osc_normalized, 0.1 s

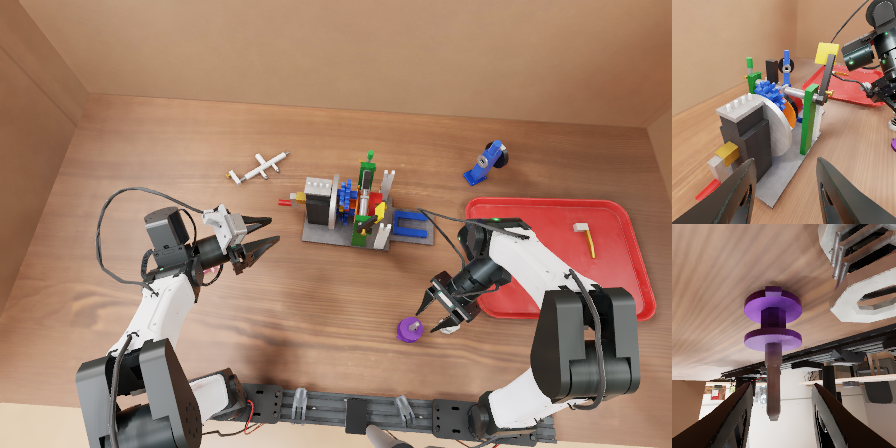R 181 -132 83, -49 51 -71, -74 -67 4, 39. L 310 195 181, 50 -86 -13, -87 -50 2, 41. Camera 36 57 868, 40 1 -92, 7 -100 2

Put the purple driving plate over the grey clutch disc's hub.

[-0.012, 0.014, -0.019, 0.004, 0.009, -0.003, 0.16, 0.000, 0.000, 0.000, 0.000, 0.000, 0.000, 0.14]
